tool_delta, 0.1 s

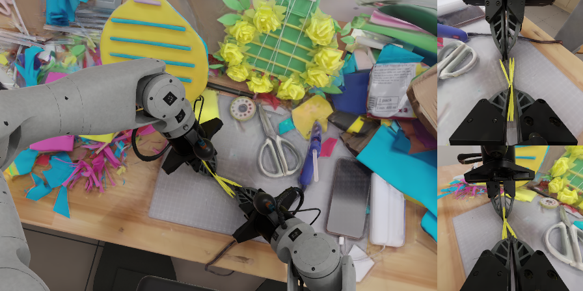R 39 1030 191, -52 59 62, 78 3 63, 0. L -11 1045 226, 40 82 -41, -71 0 -70, 6. Camera 1058, 0 96 27, 100 0 0

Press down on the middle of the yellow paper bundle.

R499488499496501477501 L500500500500500500494
